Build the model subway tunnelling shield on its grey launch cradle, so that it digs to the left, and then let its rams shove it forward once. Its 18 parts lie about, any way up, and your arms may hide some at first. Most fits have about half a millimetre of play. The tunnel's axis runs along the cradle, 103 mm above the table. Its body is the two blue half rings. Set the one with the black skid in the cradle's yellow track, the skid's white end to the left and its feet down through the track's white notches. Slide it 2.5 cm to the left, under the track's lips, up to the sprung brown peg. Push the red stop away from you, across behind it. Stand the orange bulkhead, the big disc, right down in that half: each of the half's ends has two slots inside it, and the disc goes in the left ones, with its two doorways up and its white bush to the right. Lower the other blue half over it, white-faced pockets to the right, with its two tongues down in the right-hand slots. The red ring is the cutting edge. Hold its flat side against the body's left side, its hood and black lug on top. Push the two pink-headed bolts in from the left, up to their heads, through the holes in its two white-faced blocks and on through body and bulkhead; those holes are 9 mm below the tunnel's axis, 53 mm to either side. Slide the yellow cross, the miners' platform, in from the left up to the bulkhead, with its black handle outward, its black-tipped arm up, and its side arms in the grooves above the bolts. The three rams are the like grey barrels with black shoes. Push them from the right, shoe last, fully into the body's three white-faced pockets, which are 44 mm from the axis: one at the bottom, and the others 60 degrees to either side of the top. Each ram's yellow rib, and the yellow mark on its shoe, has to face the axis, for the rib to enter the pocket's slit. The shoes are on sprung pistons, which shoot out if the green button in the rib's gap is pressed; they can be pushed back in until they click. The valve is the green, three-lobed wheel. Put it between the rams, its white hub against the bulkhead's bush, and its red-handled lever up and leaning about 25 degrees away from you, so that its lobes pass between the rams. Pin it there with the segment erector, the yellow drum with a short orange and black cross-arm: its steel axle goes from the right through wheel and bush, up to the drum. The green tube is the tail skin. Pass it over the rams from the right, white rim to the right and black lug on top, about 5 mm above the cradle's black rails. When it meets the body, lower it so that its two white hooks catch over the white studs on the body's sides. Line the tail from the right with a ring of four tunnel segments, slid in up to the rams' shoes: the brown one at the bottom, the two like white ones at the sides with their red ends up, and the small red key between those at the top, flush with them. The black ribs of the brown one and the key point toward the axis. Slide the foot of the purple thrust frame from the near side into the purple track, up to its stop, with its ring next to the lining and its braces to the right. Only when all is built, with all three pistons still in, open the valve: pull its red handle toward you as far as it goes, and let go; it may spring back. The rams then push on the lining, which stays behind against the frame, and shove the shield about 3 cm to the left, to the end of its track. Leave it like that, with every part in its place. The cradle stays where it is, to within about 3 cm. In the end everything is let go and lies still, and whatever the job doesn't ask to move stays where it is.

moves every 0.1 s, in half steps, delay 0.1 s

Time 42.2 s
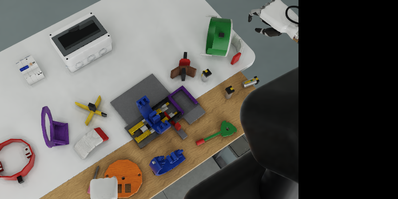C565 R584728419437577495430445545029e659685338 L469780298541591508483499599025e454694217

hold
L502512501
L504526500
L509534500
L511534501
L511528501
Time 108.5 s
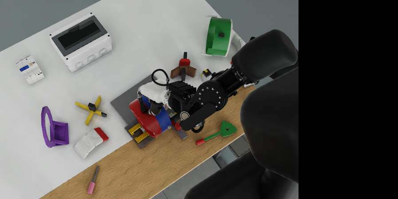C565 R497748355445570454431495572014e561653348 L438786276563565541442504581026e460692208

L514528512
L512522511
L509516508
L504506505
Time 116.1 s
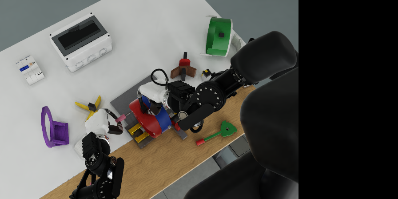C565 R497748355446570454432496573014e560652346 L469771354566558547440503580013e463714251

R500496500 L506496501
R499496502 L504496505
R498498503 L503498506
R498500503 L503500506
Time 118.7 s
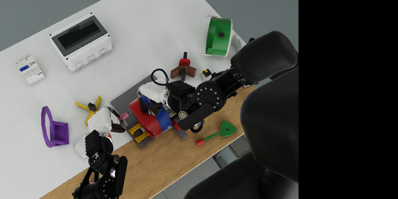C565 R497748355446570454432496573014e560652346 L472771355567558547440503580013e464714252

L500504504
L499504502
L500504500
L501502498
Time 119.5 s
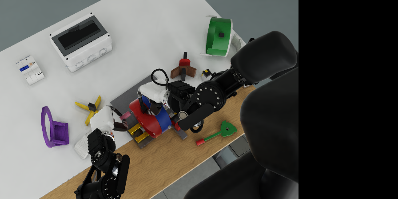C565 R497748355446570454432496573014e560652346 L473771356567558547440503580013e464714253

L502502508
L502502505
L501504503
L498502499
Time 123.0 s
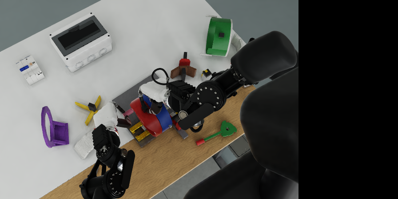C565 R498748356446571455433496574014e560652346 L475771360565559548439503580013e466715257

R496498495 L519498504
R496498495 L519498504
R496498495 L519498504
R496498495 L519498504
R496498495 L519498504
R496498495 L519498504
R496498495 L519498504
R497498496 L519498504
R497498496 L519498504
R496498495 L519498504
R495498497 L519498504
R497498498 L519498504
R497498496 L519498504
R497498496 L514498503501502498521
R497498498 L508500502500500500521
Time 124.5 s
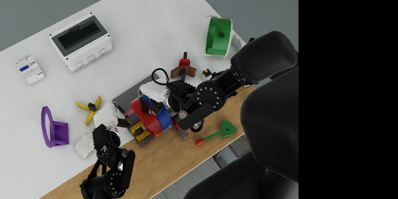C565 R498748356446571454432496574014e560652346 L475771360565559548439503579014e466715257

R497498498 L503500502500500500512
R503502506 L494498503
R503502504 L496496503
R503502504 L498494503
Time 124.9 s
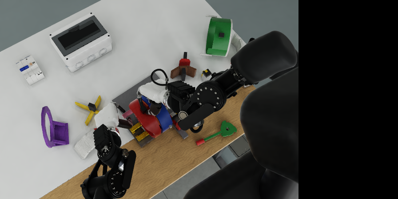C565 R497748355446570453432496573014e560652346 L476772359565559547440504580024e466715257

L500494504
L500494504
L500494504
L501496503
L501498503
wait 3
L485492489500500500505
L469486478501502498505
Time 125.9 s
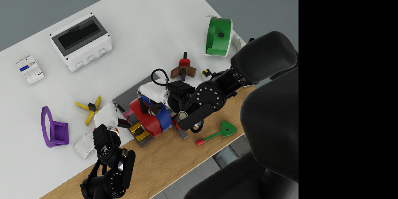C565 R497748355446570454432496573014e560652346 L475771360566559547440503580025e466715256

L458484469506502490500
L459484468513502482500
L474486476520502472500
L488490484524504465500
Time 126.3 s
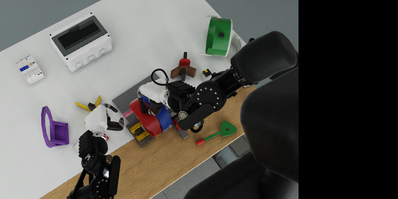C565 R497748355446570454432496573014e560652346 L470766357572547551442502581027e463713250

L498498492522502469500
L500504496520500472500
L511510501517500478500
L515518502514498483500
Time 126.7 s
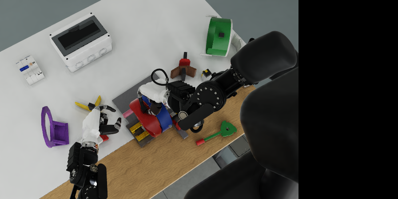C565 R497748355446570454432496573014e560652346 L470765356581521555443500583027e464715248

L513512501508498491500
L507508499
hold
hold
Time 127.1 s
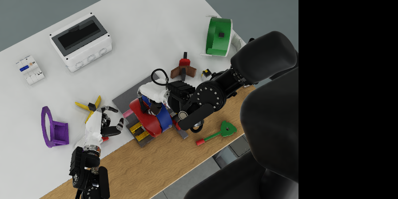C565 R497748355446570454432496573014e560652346 L471767357581514557443499582027e467717249

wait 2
L509512505
L516520509
L524524514
L523522515
L520518513
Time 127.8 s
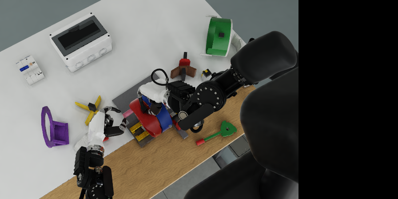C565 R497748355446570454432496573014e560652346 L474771358581514557442500582027e470719252

L515514511
L509506505
L505502503
hold
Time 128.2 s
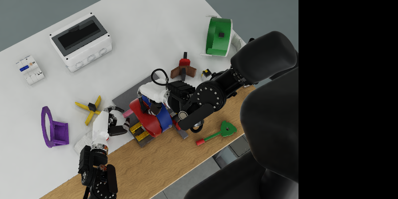C565 R497748355446570454432496573014e560652346 L476774360581514557442500582027e472720255

hold
L503498499500502500471
L503498499499502502471
L500498500500502500490
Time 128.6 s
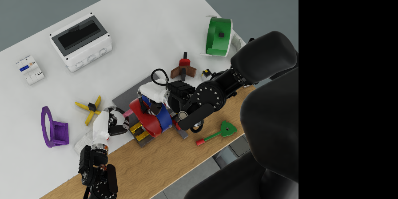C565 R497748355446570454432496573014e560652346 L476774360581514557443500582014e472719255

L500500500500502500490
L500500500500502500490
hold
hold
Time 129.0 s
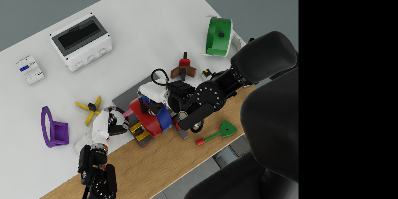C565 R497748355446570454432496573014e560652346 L476774360582514556443500582014e471719255

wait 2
R501500503
R503500504497498498490
R505500507
R505500507496500500490
R504500505
R503502502
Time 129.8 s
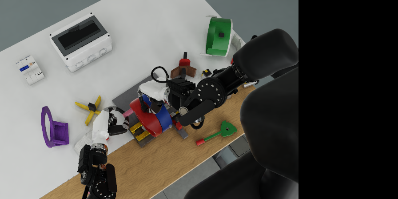C565 R498748356447569452431498572014e561652347 L476774360582514556444500583014e471719255

hold
hold
L505496498496500503505
L508494498492498507500
L507494499495500504500
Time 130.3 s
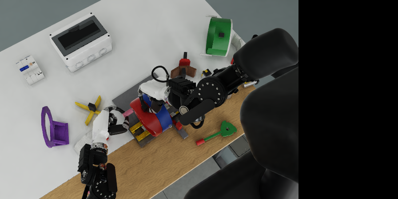C565 R498747356446569452431498573014e562652347 L476773360581517556443501582014e471719255

L508496502
L510498506
L512500507
L513500505
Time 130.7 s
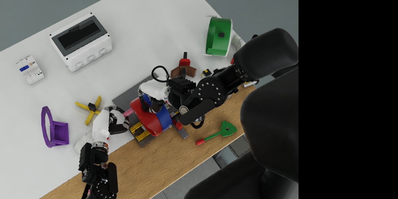C565 R498747357446569452431498573014e562652347 L476773360581519556443501582014e470719254

L516500504
L516500504
L519498504
L518496505
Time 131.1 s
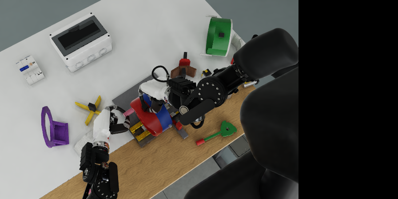C565 R498748357446569452432498573014e562652347 L477773361580519556443501582014e471719255

L518494505e493494505
L518496508e493494508
L515494511
L516496509
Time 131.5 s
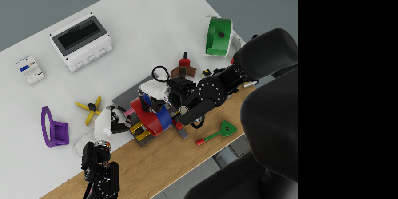C565 R498748357446569452432498573014e562652347 L478773361580519556442501582014e470718255

L517498507
L513498505
L512496502
L511496501
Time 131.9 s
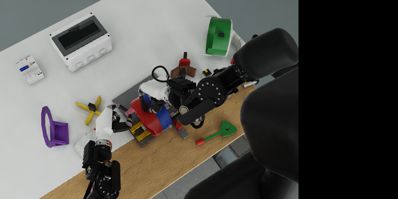C565 R498748357446569452432498573014e562652347 L479774362581519556443501582014e470718256

L511496501
L511496501
L511496501
L510496503
L510496503
L511496501
L511496501
L510496503
L510496503
L511496501
L511496501
L510496503
L506498501500500500521
L502500501500500500521
L500502500500500500512
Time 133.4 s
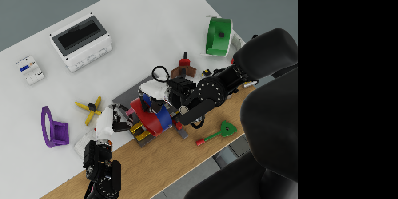C565 R498748357446569452431498573014e562652347 L479773362581519556443501582021e470718256

L494506499
L496502500
L496502500
L496502500
L496504500
L496502500
L496502500
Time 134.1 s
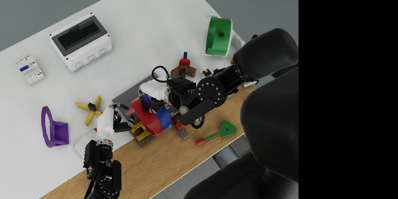C565 R498748356446569452431498573014e562652347 L480773362581519556443501582026e470718256

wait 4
L493482496
L486462492
L472456473500498504500
L463460456500496509500
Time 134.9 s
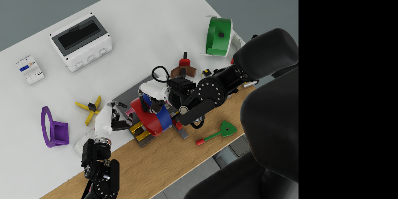C565 R498748356446569452431498573014e562652347 L478768361581519556443500582026e468717252

L454500426495484520500
L451536404492474530500
L455552381486470524500
L452544372486466517500
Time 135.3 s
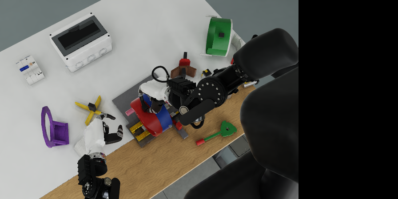C565 R498748356447569452431498573014e562652347 L468767347568532566433492574026e465715238

L447540369481470510500
L446540371476474502500
L442534378478472506500
L450532380480472512500
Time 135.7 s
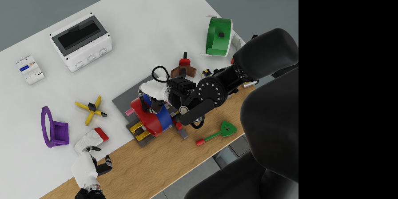C565 R498748356447569452431498573014e562652347 L458773323551544574419495559026e466710221

L463528390479474513500
L469524400479474513500e536488444
L475526417481476510500e545504456
L488540427479476504500
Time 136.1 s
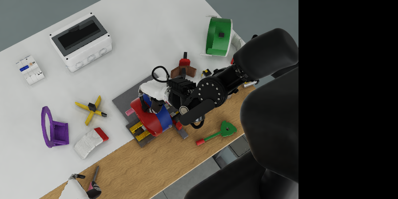C565 R498748356447569452431498573014e562652347 L448776302530559575410492543026e469706210

L498544462486484501500
L502542492494492499500
L503528502e535526503
L503506504e529516498
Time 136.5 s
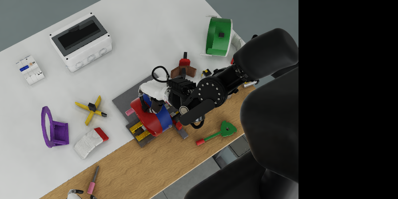C565 R498748356447569452431498573014e562652347 L446783295522566572406494534026e474709209

L513506498
L508506498
L505502498
L505502498
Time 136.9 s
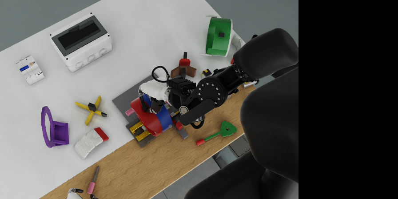C565 R498748356447569451431498573014e562652347 L447784295522565572406494534026e477711209

L503502499
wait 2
L503514506
L505526512
L504528518e534530517
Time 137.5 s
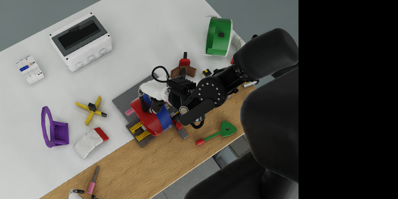C565 R498748356447569451431498573014e562652347 L448787295523566572406495534027e478712209

L501526519e540532518
L510526510
L508518507
L501506507
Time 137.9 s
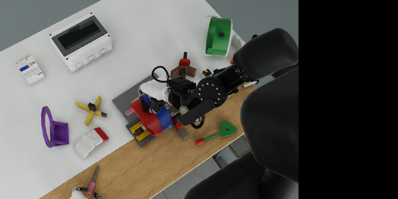C565 R498748356447569451431498573014e562652347 L449792297523566572406495534027e483717212

L500500504e512506502
Le509504500
hold
hold
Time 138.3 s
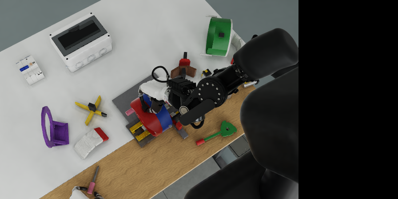C565 R498748356447569451431498573014e562652347 L449792298522565572406494534027e485718213

hold
hold
L497498501499500502471
L498498499499500502471
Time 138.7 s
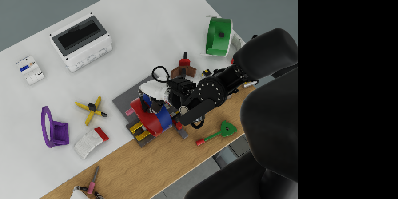C565 R498748356447569451431498573014e562652347 L449792298523566572406494534021e485718213

L500500500500500500489
L500500500500500500489
L500500500500500500489
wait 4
L500480500
L500460500
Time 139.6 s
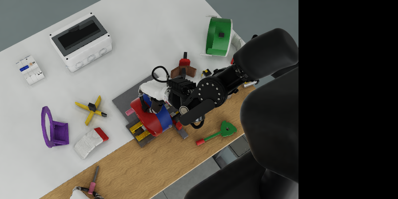C565 R498748356447569451431498573014e562652347 L449791298522566572406494534015e484717212

L503444506498508495490
L509438512498516487490e479474477
L515452527495528476490e459476495
L531474535487538465490
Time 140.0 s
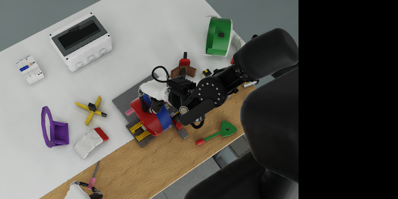C565 R498748356447569451431498573014e562652347 L451782301533564569409503541015e480714210

L537468553478542465490
L542458567476540466490
L546454574480538466490
L545456571483538465490
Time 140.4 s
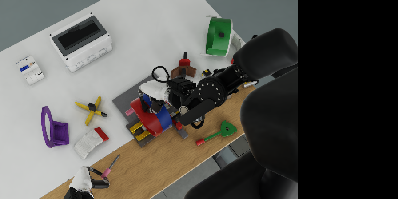C565 R498748356447569451431498573014e562652347 L461778310568559544429536561015e468711220

L542462560485534466490
L540466555485528469490
L541474550486524476490
L544476552490522481490e471472589
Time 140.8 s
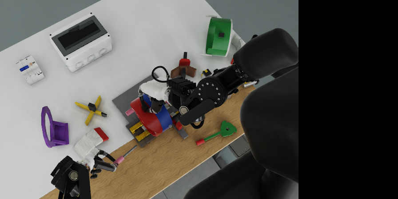C565 R498748356447569451431498573014e562652347 L470773319588544519456559567015e460711238

L543484547495514488490e474472566
L522486547
L513496526
L512498511e498494512
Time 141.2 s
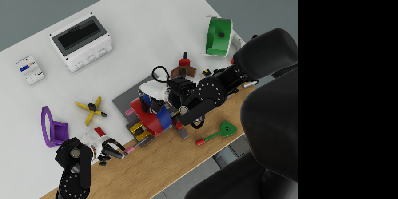C565 R498748356447569451431498573014e562652347 L478771327592538511465565568015e457708250

Le494492506
L496496503
L496496503
hold
